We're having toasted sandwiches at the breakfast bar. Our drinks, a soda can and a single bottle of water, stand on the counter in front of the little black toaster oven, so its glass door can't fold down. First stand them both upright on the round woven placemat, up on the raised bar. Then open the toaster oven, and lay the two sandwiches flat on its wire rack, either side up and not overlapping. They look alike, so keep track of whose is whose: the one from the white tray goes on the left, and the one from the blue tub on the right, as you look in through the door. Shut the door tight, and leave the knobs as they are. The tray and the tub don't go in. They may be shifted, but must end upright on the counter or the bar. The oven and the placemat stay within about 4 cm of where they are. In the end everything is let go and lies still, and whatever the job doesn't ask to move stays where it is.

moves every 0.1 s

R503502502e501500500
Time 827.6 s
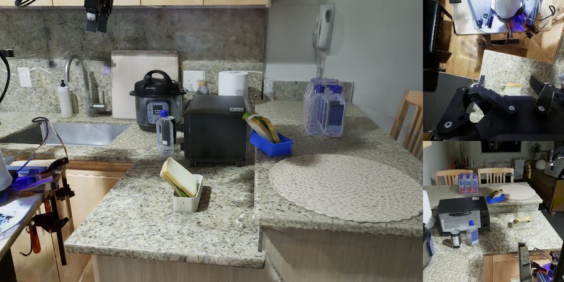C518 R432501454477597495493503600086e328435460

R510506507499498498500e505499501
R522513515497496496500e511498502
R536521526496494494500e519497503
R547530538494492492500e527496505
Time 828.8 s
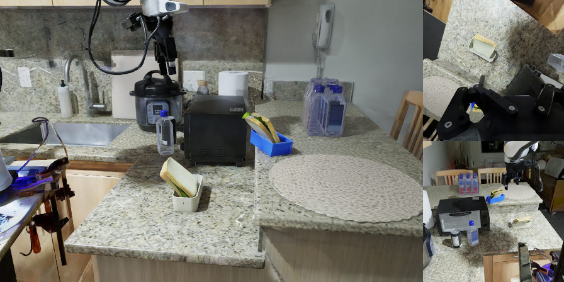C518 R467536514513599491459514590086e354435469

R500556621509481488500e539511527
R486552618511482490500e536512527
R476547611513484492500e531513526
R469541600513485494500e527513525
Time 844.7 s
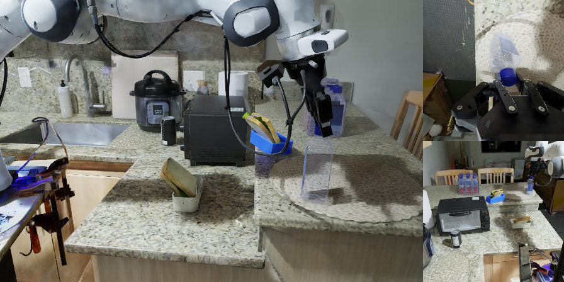C518 R561551428533594498502501600031e420491450

R505504504
R503504502
R500504501
R498504500
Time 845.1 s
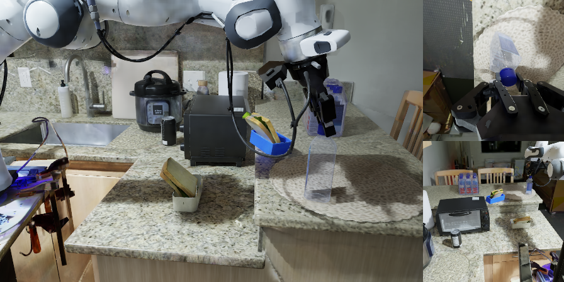C518 R563551429535594500500500600031e420493450

R497504500
R496504500
R496504500
R496504500
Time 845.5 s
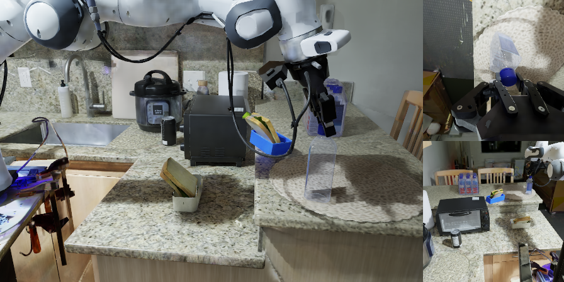C518 R563551429535594500500500600031e421494450

R496504500
R497504500
R497504501
R497503501500500501540
R497503500500500501540
R492490500500500501540
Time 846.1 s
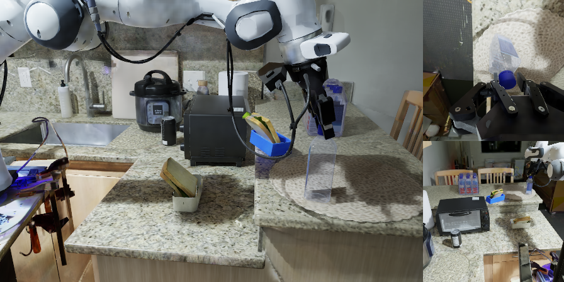C518 R562553429533594500500500600044e420494450

R491472499500500500540
R484456503500499499537
R477446508500499499529
R467456519500498499520
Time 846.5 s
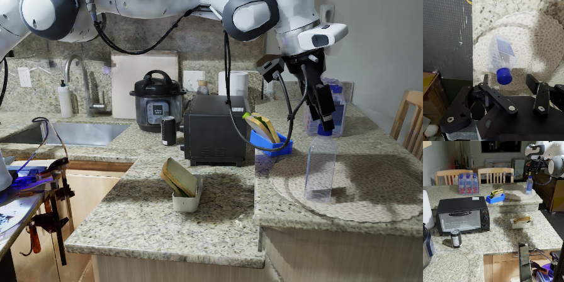C518 R560546431533594501499499600078e418487450

R461470528499497499512
R463483527499497499500
R460493530499496500500
R458497529498496499500
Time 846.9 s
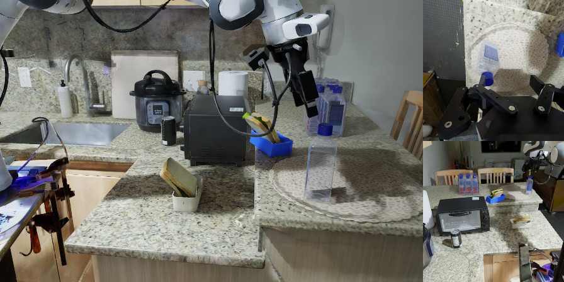C518 R552544440532595503495499600085e412473454

R457497530498496499500
R464494522498497498500
R463492523498497498500
R462492523498497497500
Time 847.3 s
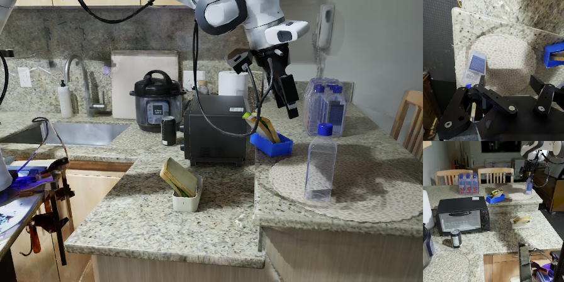C518 R544547450531595505491498600085e406464458

R460493527498496497500
R466492521498497497500
R466491522497497497500
R465492523497496497500
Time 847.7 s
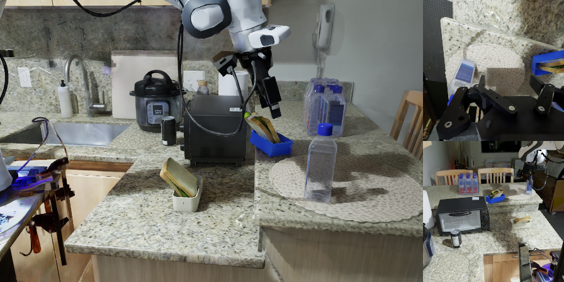C518 R536549459530595507487497599085e400458460

R463493526497496496500
R469491520497497496500
R468492521497496496500
R467492522497496496500
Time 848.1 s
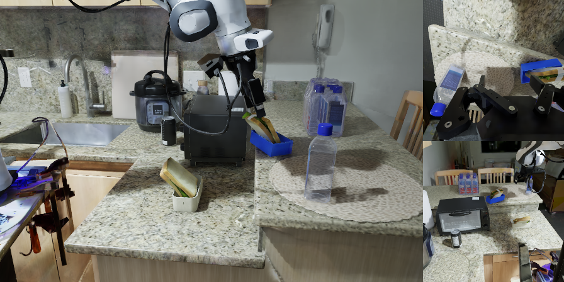C518 R528552468529595508482497598085e395453463

R465493525497496496500
R471491519497497496500
R470491520497497496500
R469491521497497496500
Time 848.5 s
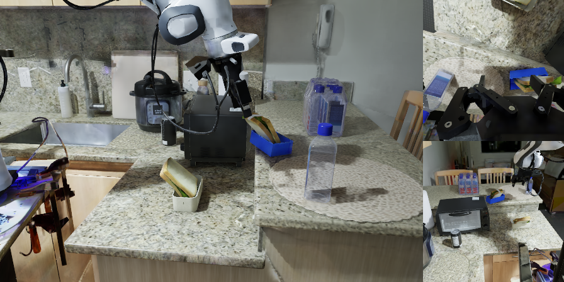C518 R519554477529595509478497597085e390449465

R467493525497497496500
R473491519497498496500
R472492520497498496500
R471492521498498496500
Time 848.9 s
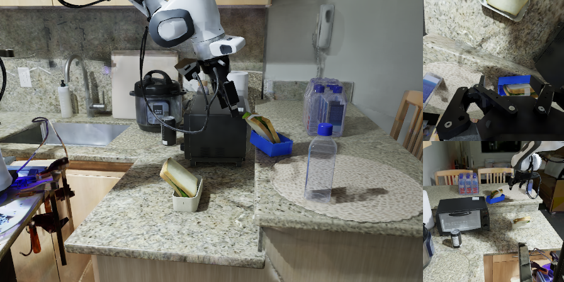C518 R512556486527596510472498596085e386447467

R468493525498498495500
R474491520498499495500
R473491521498499495500
R472492523498499496500
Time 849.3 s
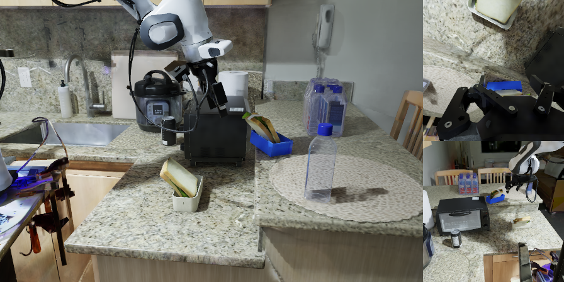C518 R504559495527596511468498595085e382445468

R470493526499499496500
R476491520499499495500
R475491521499499495500
R474492522499499495500
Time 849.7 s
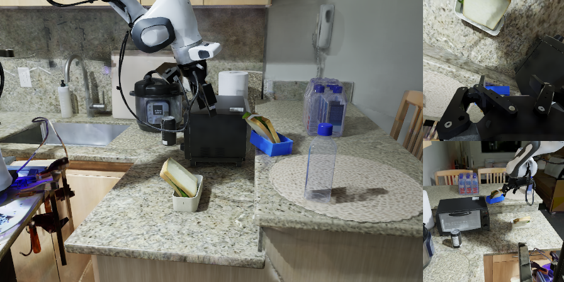C518 R496561504526596512464498593085e379443470

R470493526499498495500
R476492521499499495500
R475492522499499495500
R475492523499499495500
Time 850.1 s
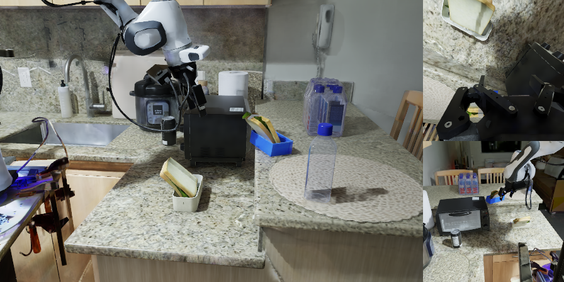C518 R488563512525596513460498592085e376442472

R472493527499498495500
R478491521499499495500
R477492522500499495500
R476492523500499495500
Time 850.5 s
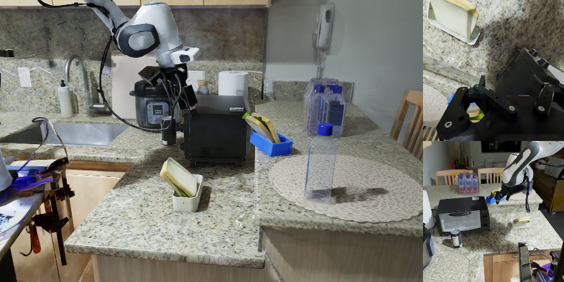C518 R480565521525596513457499590085e374441474

R473493527500498495500
R478492522500499495500
R477492524500498495500
R476492525501498495500
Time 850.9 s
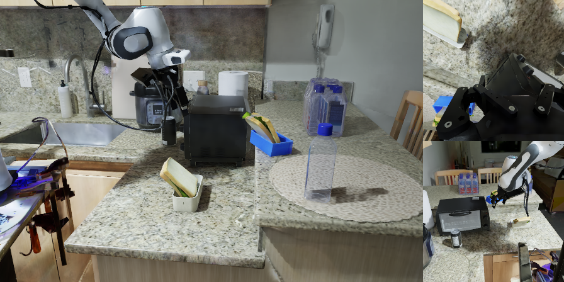C518 R472568530524596514453499588085e372441475

R474493529501498495500
R479492523501499496500
R480493525501498496500
R481493528501498495500
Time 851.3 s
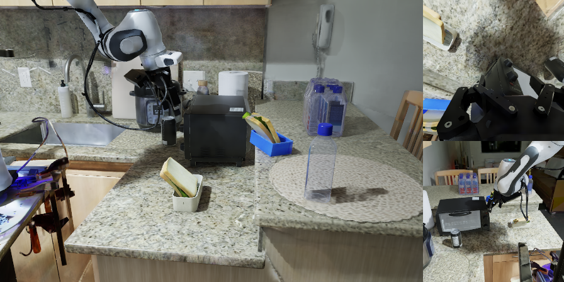C518 R465570539523596514449499586085e371441477

R480495533501497495500
R484495528501498495500
R486497531502498496500
R489500534502497496500
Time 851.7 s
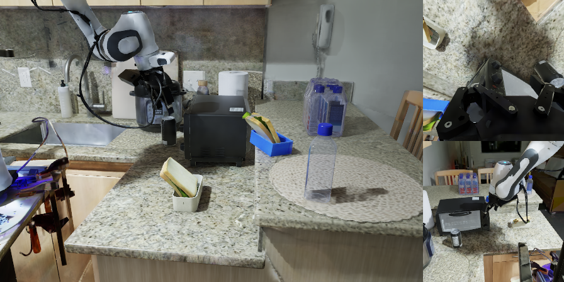C518 R458571548523596515445500584085e371441480

R489502540502497496500
R494501535502498496500
R497501539502497497500
R500502543502497497500
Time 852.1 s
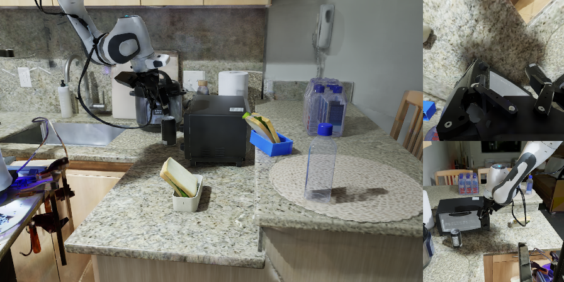C518 R452574557522596515441500581085e372443483

R500503548502496497500
R502502540502497497500
R504503542502497497500
R506503544502496497500
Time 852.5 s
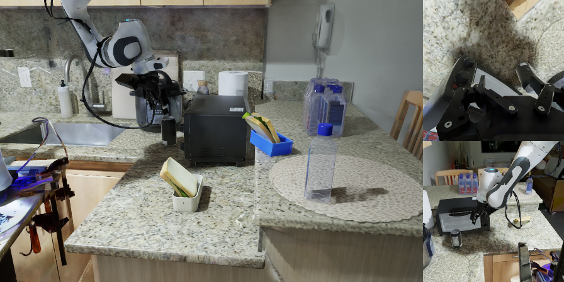C518 R450577568521596517437500577085e376446488

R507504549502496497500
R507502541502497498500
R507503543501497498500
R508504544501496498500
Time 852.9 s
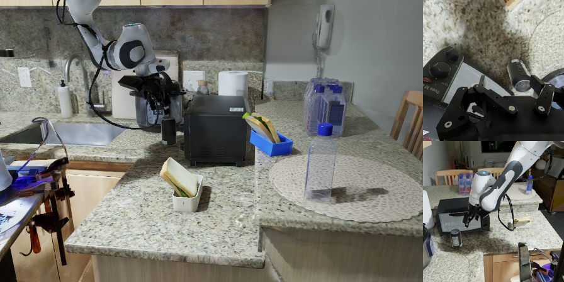C518 R449580580520596519432499574085e380450493

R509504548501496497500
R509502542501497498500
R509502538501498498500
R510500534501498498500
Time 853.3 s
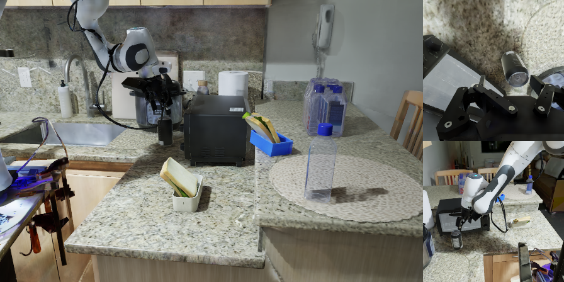C518 R449583590518596520429499571085e384456498

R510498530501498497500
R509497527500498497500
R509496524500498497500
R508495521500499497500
